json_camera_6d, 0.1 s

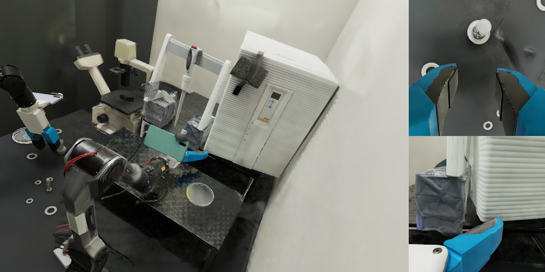R -61 30 972, 41 -36 84, 87 44 -23, 157. L -624 45 931, -13 67 73, 98 18 1, 44. Camera 782, 27 -79 -54
{"right": {"position": [-0.061, 0.030, 0.972], "rotation": [0.288, -0.823, -0.491, 0.866, 0.443, -0.234], "gripper": 0.157}, "left": {"position": [-0.624, 0.045, 0.931], "rotation": [0.125, -0.724, 0.678, 0.983, 0.182, 0.014], "gripper": 0.044}}

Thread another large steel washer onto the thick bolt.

{"right": {"position": [-0.061, 0.029, 0.972], "rotation": [0.287, -0.822, -0.491, 0.866, 0.442, -0.234], "gripper": 0.157}, "left": {"position": [-0.654, 0.059, 0.910], "rotation": [0.129, -0.712, 0.690, 0.979, 0.201, 0.024], "gripper": 0.044}}
